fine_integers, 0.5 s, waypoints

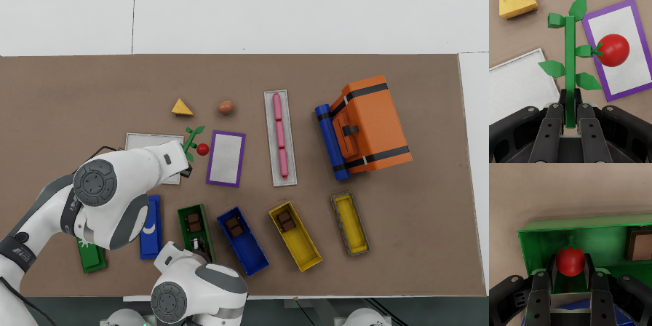R 273 121 32, 1 -1 -100, 99 17 1, 35. L 553 179 138, 24 -12 -96, -44 -90 0, 11. Camera 450 -11 870, 12 1 -99, -1 -100 -1
27284,12096,3201,20174,23960,3,3505,55347,17886,13789,29765,-6858,4002,1124

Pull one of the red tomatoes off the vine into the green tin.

27540,12672,2926,20288,23949,-3,27,55358,17881,13797,29765,-6858,4003,0
